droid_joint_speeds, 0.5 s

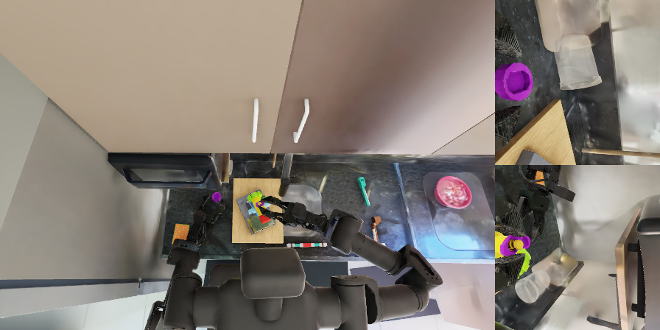R joints -14 -66 35 -143 -53 26 4, 352 -9 273, 41 83 -38, 90 -42 5, 23. L joints 21 21 -5 -101 11 3 -13, 447 204 32, 87 -35 -35, -38 -92 -2, 61. Camera 77 58 1347, 39 -1 -92, 0 -100 1

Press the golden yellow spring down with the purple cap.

[0.00, 0.00, 0.00, 0.00, 0.00, 0.00, 0.00, 0.76, 0.00, 0.04, -0.03, 0.01, 0.04, -0.02, 0.04, 0.98]
